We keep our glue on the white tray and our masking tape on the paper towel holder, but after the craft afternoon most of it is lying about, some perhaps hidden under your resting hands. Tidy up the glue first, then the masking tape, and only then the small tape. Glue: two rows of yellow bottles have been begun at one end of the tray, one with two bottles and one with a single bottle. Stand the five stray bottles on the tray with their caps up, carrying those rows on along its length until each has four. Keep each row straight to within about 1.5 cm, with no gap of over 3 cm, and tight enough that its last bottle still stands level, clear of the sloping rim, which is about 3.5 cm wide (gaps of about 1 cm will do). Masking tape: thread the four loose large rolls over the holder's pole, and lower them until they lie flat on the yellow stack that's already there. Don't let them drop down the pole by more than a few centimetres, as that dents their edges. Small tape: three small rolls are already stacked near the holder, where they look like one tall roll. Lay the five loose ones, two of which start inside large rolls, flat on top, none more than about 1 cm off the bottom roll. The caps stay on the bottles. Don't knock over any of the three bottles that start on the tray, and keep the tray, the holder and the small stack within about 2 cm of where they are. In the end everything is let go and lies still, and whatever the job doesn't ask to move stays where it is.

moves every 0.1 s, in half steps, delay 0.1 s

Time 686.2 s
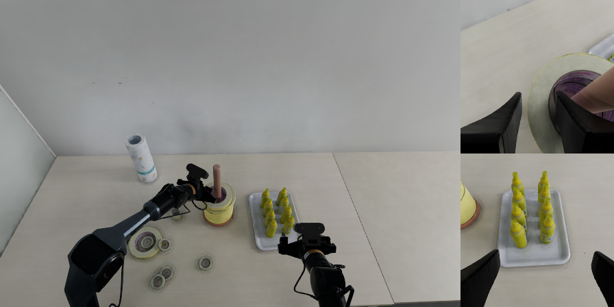C548 R559690332501564576600497501099 L481702384535572560587500450035

hold
hold
L497484495
L494470490
L488462479
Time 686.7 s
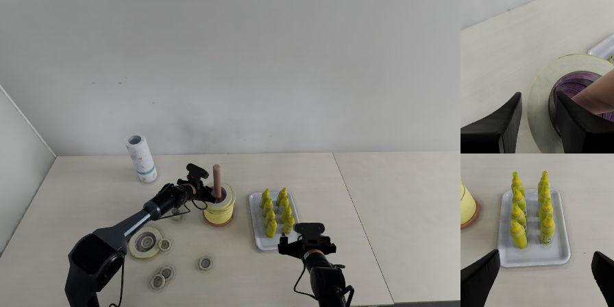C548 R559690332501564576600497501099 L481701384535572560587499450035

L483456470
L474460466
L465474462501498502500
L451492457499496503500
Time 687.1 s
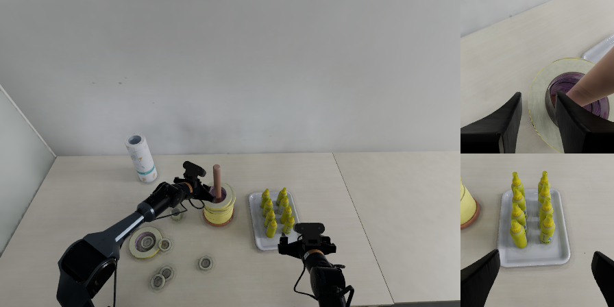C548 R559690332501564576600497501099 L478693380535571561587499450035

L438500454499492503500
L409510448501486502500
L386518444505482502500
L370530440509478500500
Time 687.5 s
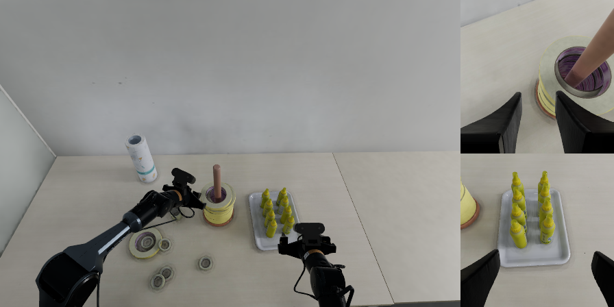C548 R559690332501564576600497501099 L466695371531572562590499456035

L363538439511476499500
L360546438511474499500
L359548437512474500500
L363550435512472500500
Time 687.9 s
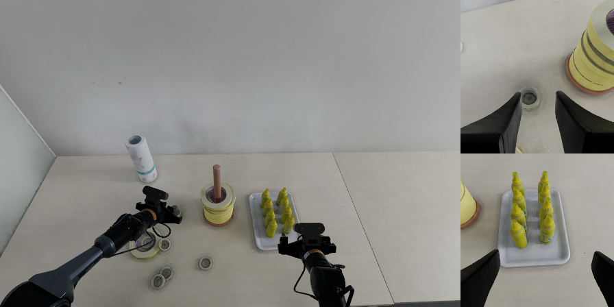C548 R559690332501564576600497501099 L443702360521569569595500470035

L364552434513472499500
L372556434512472500500
L377560436510472501500
L400564444504478503500
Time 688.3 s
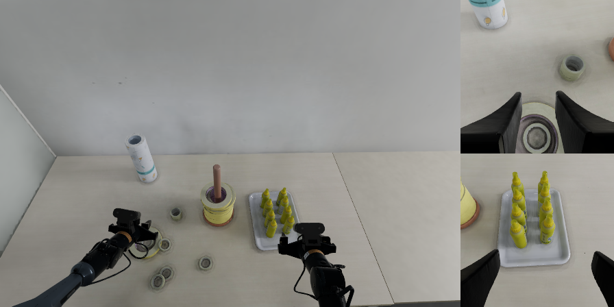C548 R559690332501564576600497501099 L420712349508566575599502488035

L422566450498482501500
L459562468495492498500
L485564481489498497500
L499542489492502498500
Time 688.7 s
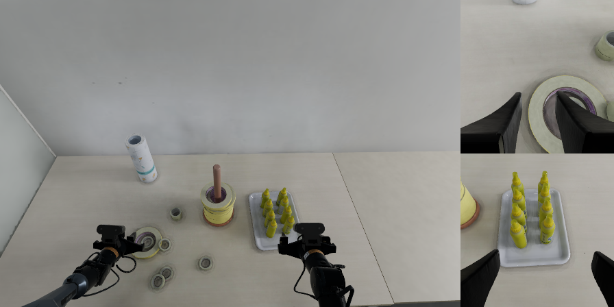C548 R559690332501564576600497501099 L410722344503567574600501496035

L501524493
L500512491
L501510490
L501510490
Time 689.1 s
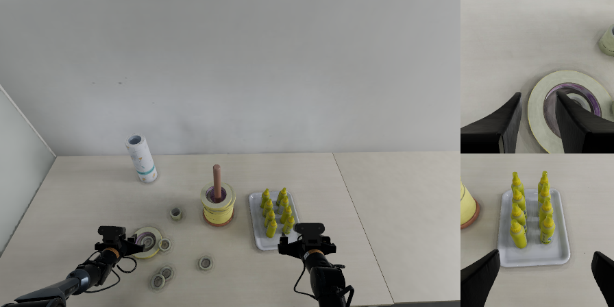C548 R559690332501564576600497501099 L410723344503568574600500496035

L501510490
L501508493
L500504496
hold
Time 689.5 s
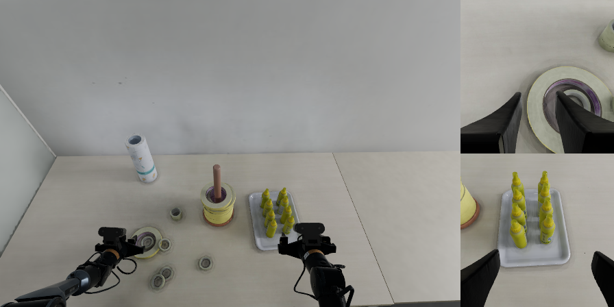C548 R559690332501564576600497501099 L410724343503568573600500495035

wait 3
L501514506
L502528515
L502536520
L500536521
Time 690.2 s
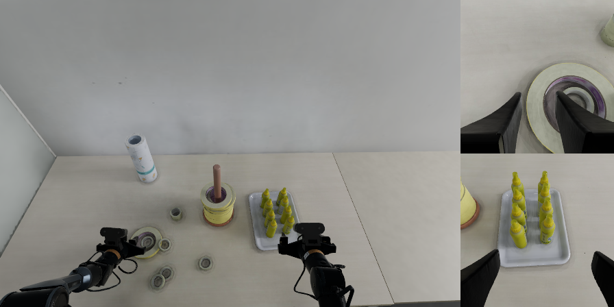C548 R559690332501564576600497501099 L410729344504569572600501494035

L501532518
L502530512
L502522508
L502516503
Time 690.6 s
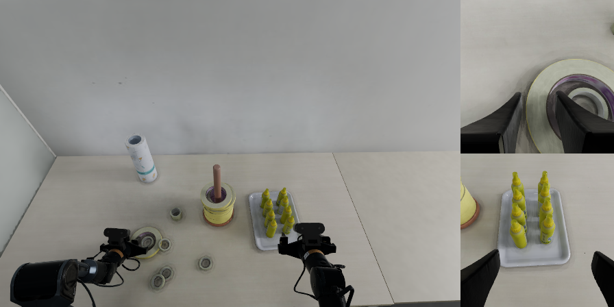C548 R559690332501564576600497501099 L411734346504569572600500494035

L501508502
L501504502
hold
hold
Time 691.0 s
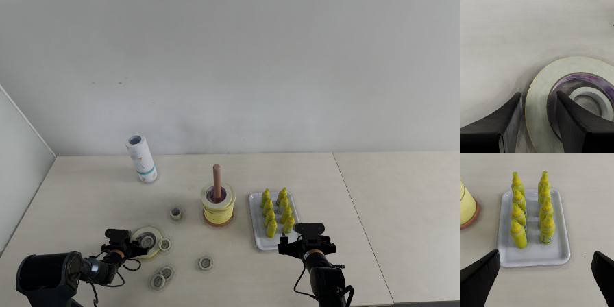C548 R559690332501564576600497501099 L411735347504569573600500494035

L500500500500498500465
L500500500500498500465
L502502499500498500476
L502502499498500501476
